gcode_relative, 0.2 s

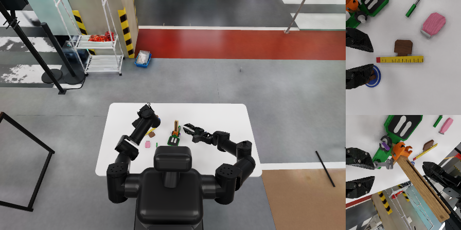R 557 -96 57, 60 72 -34, 63 -18 75, 17. L 571 134 60, 14 -22 -97, 77 63 -4, 28. Camera -189 -4 1384, 54 0 -84, 1 -100 1

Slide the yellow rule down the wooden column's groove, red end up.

T1 G91 G1 X0.0 Y0.0 Z0.0 A0.0 B0.0 C0.0 S16.1
T2 G91 G1 X2.1 Y0.9 Z-5.3 A0.2 B0.0 C0.3 S28.4
